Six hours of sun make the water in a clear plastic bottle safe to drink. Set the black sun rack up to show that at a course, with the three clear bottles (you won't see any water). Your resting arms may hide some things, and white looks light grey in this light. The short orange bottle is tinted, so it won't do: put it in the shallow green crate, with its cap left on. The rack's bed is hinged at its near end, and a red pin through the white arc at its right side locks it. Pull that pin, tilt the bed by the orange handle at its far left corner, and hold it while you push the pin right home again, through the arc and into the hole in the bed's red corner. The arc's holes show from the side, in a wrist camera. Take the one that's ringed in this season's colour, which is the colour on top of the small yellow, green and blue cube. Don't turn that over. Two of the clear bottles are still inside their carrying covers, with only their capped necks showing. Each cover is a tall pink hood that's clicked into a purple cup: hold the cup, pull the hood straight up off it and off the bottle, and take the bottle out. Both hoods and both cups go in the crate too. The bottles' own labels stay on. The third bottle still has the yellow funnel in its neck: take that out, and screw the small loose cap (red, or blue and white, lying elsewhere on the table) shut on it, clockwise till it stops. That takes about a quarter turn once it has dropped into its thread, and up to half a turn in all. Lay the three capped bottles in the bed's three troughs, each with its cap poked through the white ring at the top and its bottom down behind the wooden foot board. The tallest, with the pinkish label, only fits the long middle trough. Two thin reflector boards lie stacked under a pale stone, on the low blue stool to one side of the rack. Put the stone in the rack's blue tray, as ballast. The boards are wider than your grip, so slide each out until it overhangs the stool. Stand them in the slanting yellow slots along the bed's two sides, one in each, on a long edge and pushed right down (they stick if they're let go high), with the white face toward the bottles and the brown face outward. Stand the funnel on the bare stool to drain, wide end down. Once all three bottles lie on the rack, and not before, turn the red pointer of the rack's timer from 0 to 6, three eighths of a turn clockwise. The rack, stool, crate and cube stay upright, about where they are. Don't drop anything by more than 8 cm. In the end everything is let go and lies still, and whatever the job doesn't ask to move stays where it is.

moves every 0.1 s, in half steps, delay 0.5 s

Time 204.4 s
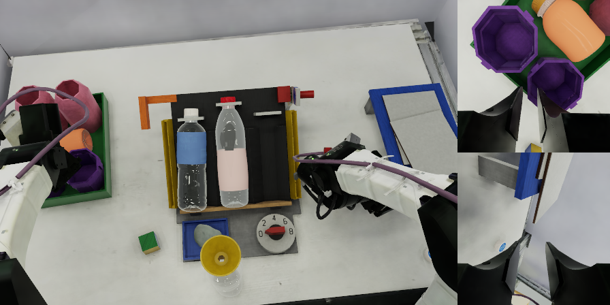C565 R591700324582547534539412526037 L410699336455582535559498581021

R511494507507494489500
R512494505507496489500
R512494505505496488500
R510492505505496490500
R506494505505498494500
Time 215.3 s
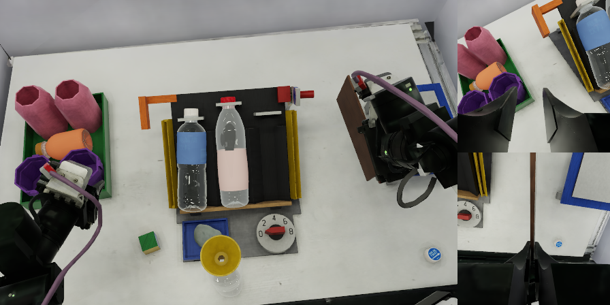C565 R562664324496589546596491525005 L439673324530524592590524464037

R331434503446502579496 L571474495547538535500
R332434511442502577496 L556482506536526526500
R337438518437504570496 L539496510521516516500
R345438519433502564496 L529504509513510509500
R367442519439502552496 L518506504508506505500
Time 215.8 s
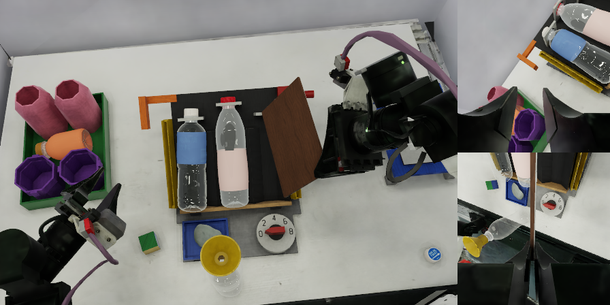C565 R533656319447583519585550518005 L451664320558504581559567455037

R386444517448500543496 L510504501506502503500
R416442514465500533496 L506506499
R435440510477500526496 L504510496
R453444507490502519496 L504512496
R463450508498502516496 L507512495
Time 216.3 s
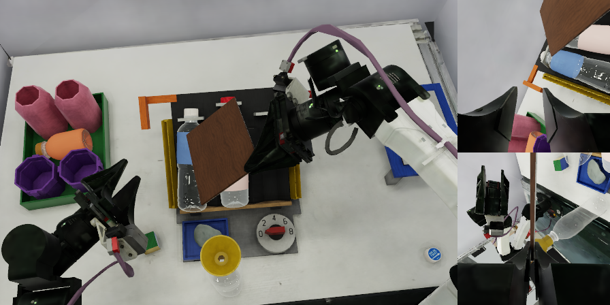C565 R505654320419557485558579482005 L460661321569499572543580459037

R473458505507502511496 L506512497
R479466506511504507496 L504510496
R483470504514504505496 L502506498
R485472505516504506496 L502502498
R486472503518504506496
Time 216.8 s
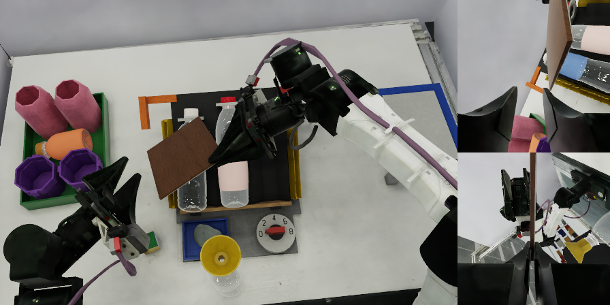C565 R492652322412537470547577456005 L460660321568498573543582462037

R486474503518504504496
R488476503516504504496
R491480505514504501496
R497490508510506499496
R501496506506506499496
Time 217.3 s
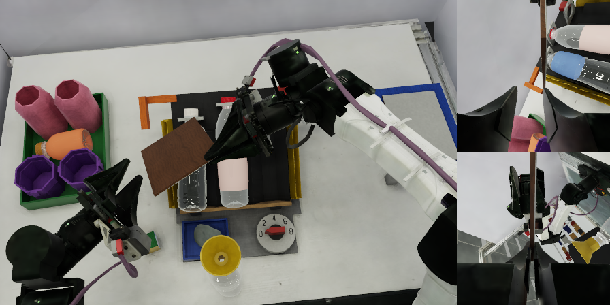C565 R491650322411534469545577454005 L461662321569498572543582461037

R504500504504504498496
R504498500
R504498498
R504496496
R504496496
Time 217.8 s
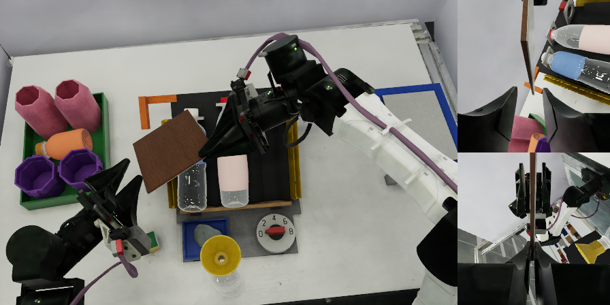C565 R489648323410534471543580459005 L461662321569498572543582461037

R505496494
R504498496
R502502498
R502508500
R502510500
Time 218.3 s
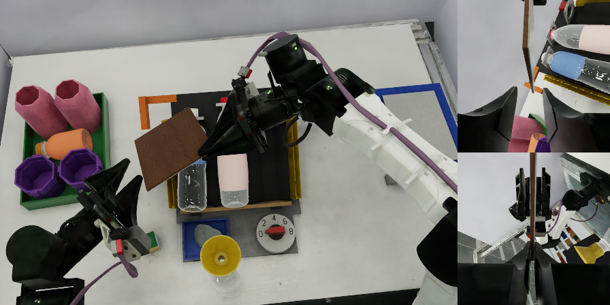C565 R489648323410535473543580459005 L461662321569498572543582461037

R502510500
R502508500
R500504500
hold
hold
L511500507
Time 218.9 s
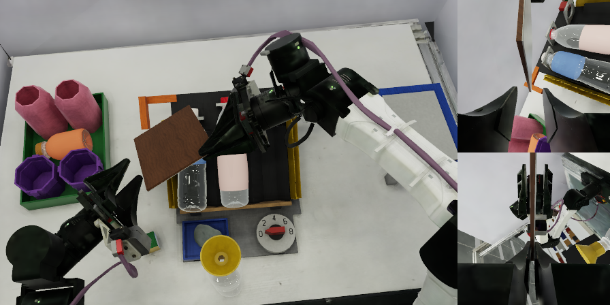C565 R489647323410535474543581460005 L461662321569498572543582461037

L523498516498502500500
L533498529
L530492543
L522474546506492501500
L518466540510492501500
L511466531510494499500
L508466523510494499500
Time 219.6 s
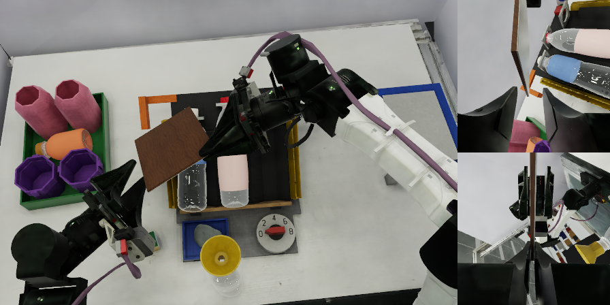C565 R489647323410535473543581460005 L465665321572501569541580456037

L502466518510496499500
L501466514510498499500
L499466512510498499500
L499466510510498499500
L499466510510498499500
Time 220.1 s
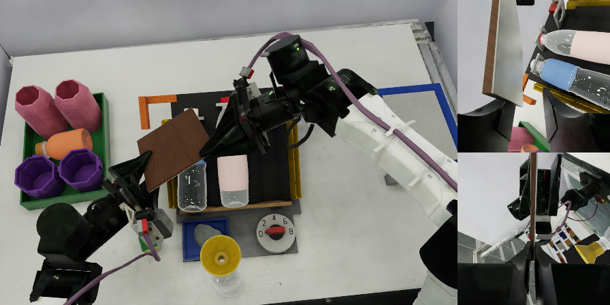C565 R489648323410535474544580459005 L469667328571504571541579455037

L499466508510498499500
L499470508508498499500
R500502502 L499478506506498499500
R500504504 L498488504
R500504502 L498496502
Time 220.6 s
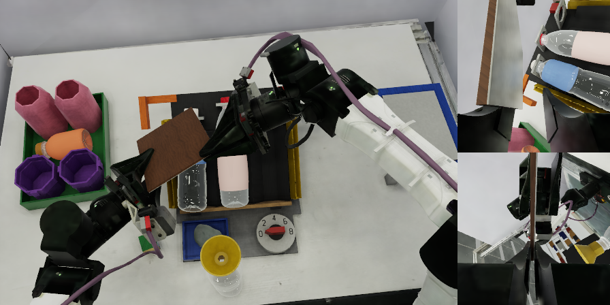C565 R489647322410535473543580459005 L470666328570504571541579455037

R500504502
R498504502
R500504502
hold
R500504502
